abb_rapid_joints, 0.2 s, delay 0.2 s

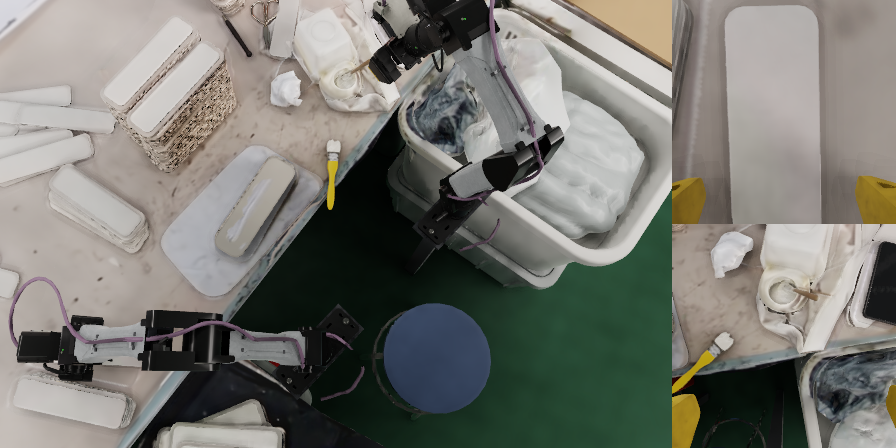R joints -13 76 97 -83 -5 -12, 273 -277 320, 48 -1 -88, 0 -100 2, 94. L joints 44 127 95 -35 2 3, 368 581 41, 30 24 -93, 65 -76 2, 77. Camera -66 243 1260, 19 -19 -96, -72 -70 0
T_ROB_R: MoveAbsJ [-12.8,76.4,97.2,-82.9,-5.4,-12.0], vmax, fine, tool0;
T_ROB_R: g_MoveTo 94.4;
T_ROB_L: MoveAbsJ [44.2,127.2,94.6,-35.3,2.2,2.9], vmax, fine, tool0;
T_ROB_L: g_MoveTo 76.7;

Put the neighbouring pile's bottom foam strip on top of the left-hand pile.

T_ROB_L: MoveAbsJ [44.7,128.1,91.7,-31.3,2.4,2.8], vmax, fine, tool0;
T_ROB_L: g_MoveTo 76.8;
